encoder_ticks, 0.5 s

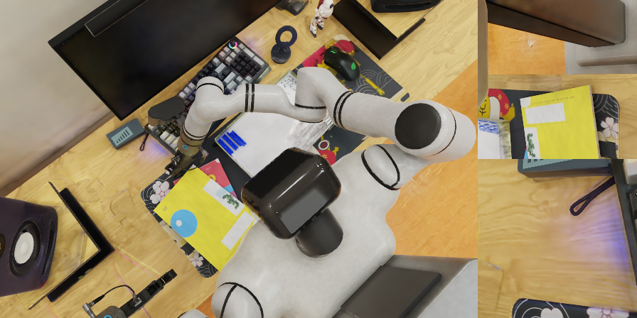R joints 59 123 -106 -58 -126 -72 223, 329 97 9, 0 47 -88, 0 -88 -47, 0. L joints 25 -42 95 108 51 71 15, 121 274 152, 0 -60 -80, 2 80 -60, 50. Camera 66 100 975, 18 -16 -97, -67 -74 0
2721,3453,841,1386,611,1228,4588,0,2337,1572,3125,3280,2634,2861,2222,50

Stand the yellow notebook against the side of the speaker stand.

2612,3426,682,1157,583,1224,4762,0,2473,1355,3248,3140,2668,2950,2520,50
